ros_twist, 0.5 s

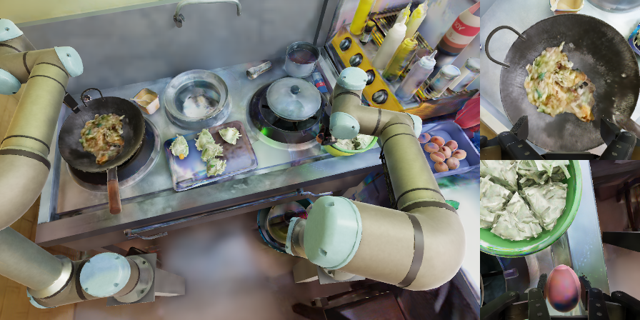R 408 -374 190, 1 0 -100, -100 5 -1, 41. L 577 549 291, 0 -1 -100, -64 -77 0, 87. Camera -105 -26 1051, 47 -3 -88, -9 -100 -2

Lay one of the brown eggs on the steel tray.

right_twist: {linear: {x: 0.041, y: 0.273, z: -0.030}, angular: {x: -0.01, y: 0.00, z: 0.11}}
right_gripper: {position: 0.001}
left_twist: {linear: {x: 0.000, y: 0.000, z: 0.000}, angular: {x: 0.00, y: 0.00, z: 0.00}}
left_gripper: {position: 0.087}
